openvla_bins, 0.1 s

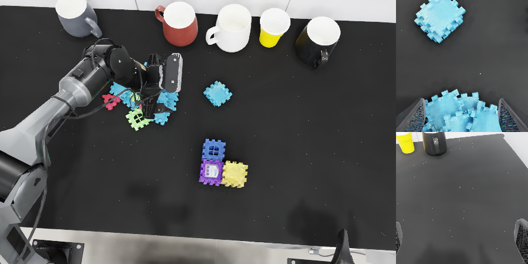R 302 191 566, 19 -72 67, 97 22 -5, 100. L -69 -87 791, 45 19 87, -8 98 -17, 66. Camera 798, 0 -28 -96

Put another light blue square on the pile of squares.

128 128 128 128 128 128 255 121 129 127 129 132 138 170
